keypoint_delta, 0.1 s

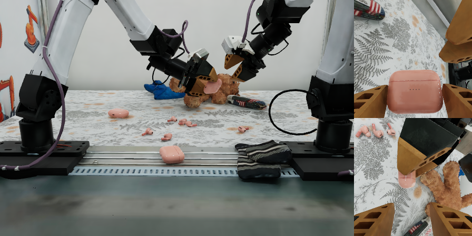R 160 119 926, -65 68 34, -29 -63 72, 39. L 99 161 934, 89 43 -15, 22 -68 -70, 60. Camera 263, 0 27 96, 100 0 0

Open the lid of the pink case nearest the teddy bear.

R493508501505506499504502507 L497498503497481492510483463
